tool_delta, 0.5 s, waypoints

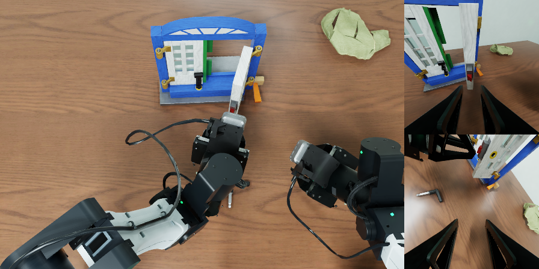R 197 781 231, -47 66 59, 50 -35 79, 45. L 54 768 300, 28 32 90, 95 0 -30, 28. Camera 901, 0 94 34, 100 0 0

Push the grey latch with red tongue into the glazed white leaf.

R500500500500500500501 L500499498501500500497
